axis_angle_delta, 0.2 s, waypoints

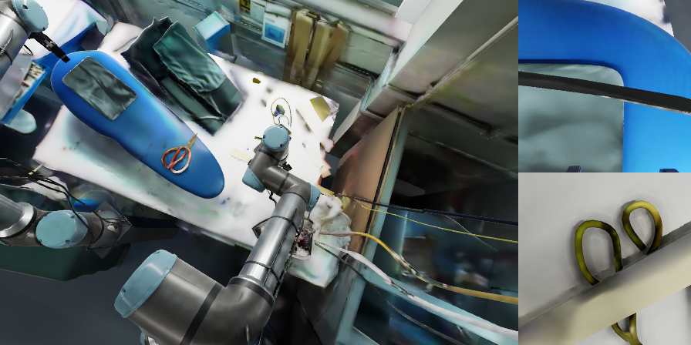R 649 -83 49, 12 -4 -99, 26 96 0, 40. L 425 791 219, 0 0 -100, 0 100 0, 50. Camera 385 -192 984, 18 15 -97, 62 -79 0

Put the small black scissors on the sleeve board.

right position: -0.7 0.2 -0.8; rotation: 0.27 0.95 -0.12 4.1; gripper: 4.0
left gripper: 5.0
